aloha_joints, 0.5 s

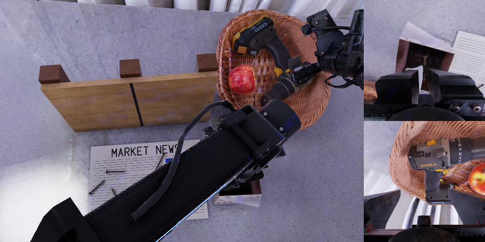R joints -9 128 98 -21 -10 -31, 570 -313 128, 63 9 -77, -36 91 -19, 83. L joints -51 131 110 -62 3 -66, 294 -118 112, 4 -11 -99, -28 95 -12, 5. Camera 143 0 709, 42 -1 -91, -1 -100 1
[-0.885, 2.291, 1.927, -1.084, 0.048, -1.160, 0.06, -0.164, 2.226, 1.703, -0.371, -0.174, -0.547, 0.99]

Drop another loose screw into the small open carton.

[-0.889, 2.305, 1.927, -1.052, 0.026, -1.136, 0.31, -0.164, 2.226, 1.703, -0.371, -0.174, -0.547, 1.00]
